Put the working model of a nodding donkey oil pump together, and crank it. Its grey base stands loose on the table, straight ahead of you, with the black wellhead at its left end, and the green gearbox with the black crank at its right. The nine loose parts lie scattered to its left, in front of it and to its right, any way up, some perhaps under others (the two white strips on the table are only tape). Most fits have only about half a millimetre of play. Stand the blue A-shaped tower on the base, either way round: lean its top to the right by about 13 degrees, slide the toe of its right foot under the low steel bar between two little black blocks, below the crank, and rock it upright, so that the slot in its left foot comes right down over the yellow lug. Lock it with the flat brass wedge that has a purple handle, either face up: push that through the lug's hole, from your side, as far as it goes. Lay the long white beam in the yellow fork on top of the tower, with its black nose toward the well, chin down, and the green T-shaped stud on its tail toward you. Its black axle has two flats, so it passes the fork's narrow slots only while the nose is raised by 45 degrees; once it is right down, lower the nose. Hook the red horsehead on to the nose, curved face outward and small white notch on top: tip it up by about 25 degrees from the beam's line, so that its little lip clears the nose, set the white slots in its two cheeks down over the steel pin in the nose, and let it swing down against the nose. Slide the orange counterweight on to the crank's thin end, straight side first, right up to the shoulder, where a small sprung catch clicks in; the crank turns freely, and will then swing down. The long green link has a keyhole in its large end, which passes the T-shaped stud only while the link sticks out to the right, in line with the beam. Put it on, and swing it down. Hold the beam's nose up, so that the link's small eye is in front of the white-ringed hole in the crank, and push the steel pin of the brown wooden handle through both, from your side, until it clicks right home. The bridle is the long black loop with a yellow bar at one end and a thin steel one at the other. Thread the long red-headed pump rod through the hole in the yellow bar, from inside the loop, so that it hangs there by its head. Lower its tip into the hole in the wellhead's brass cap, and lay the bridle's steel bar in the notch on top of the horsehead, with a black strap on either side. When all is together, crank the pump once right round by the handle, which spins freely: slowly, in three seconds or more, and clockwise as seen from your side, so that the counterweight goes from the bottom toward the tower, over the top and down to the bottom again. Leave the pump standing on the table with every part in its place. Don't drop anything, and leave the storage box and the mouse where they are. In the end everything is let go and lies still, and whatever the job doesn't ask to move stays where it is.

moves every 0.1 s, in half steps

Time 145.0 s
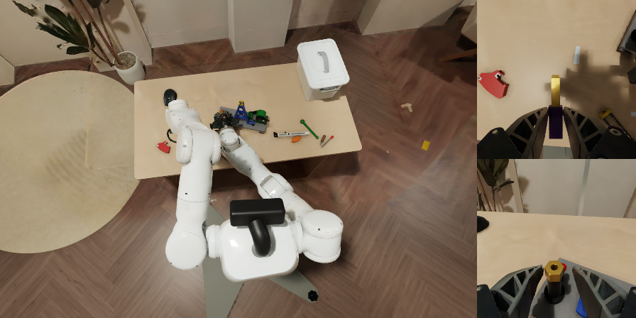C571 R478802423478541589597500524041e538752306 L443786380496599514598501521015e474671319

hold
R498498498502500500460
R500498500502500500460
R500500498500500500474
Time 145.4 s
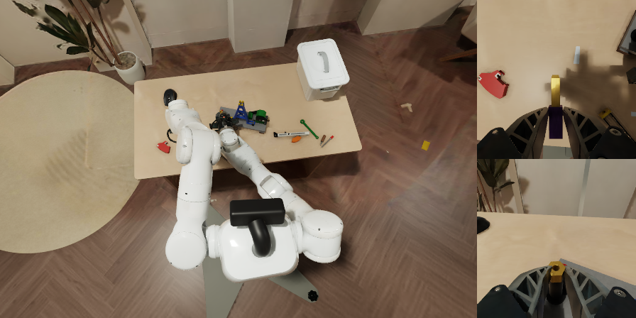C571 R478802423478541589597501524020e538752306 L443786380496599514598501521015e474671319

R500502500500500498481
R500502500500500498481
R500502500500500500481
hold
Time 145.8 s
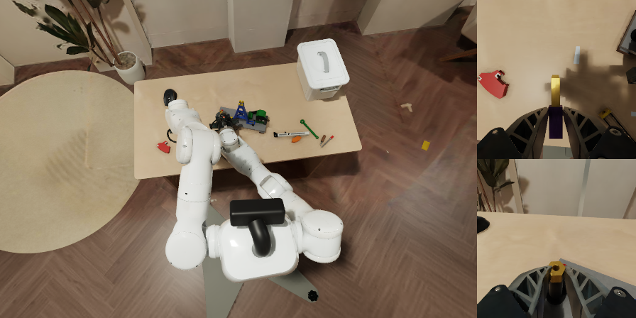C571 R478802423479540589597500523020e538752305 L443786380496599514598501521015e474671319

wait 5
R500502492500498500490
R499502484500496500490
R497502480500496500490
R497502478500496500490
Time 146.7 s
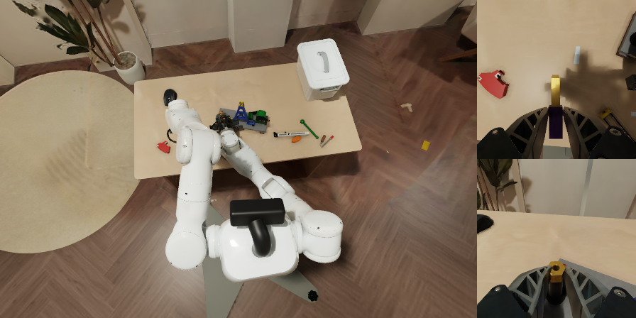C571 R478802421477540589597500525020e540755304 L443786380496599514598501521015e474671319

R497502478500494500490
R497502478
R497502478500494500490
R497502478e524514491
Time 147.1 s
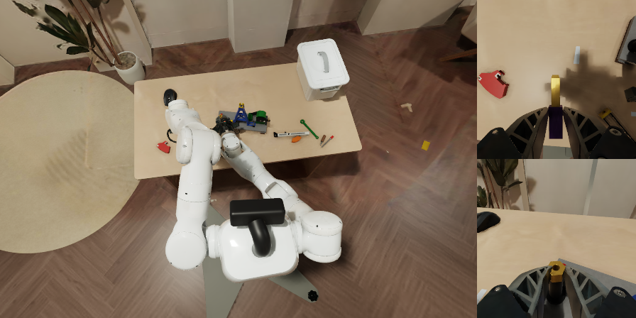C571 R477802416473540588596500529020e544759300 L443786380496599514598501521015e474671319

R497502478498494500490
R497502478500494500490
R497502478500494500490
R497502478
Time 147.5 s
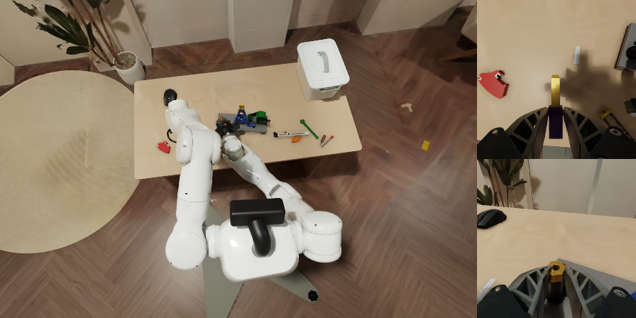C571 R477802412471540587595500532020e549761299 L443786380496599514598501521015e474671319

R497502476500496500490
R497502476500494500490
R499502478500494500490
R499502478498494500490
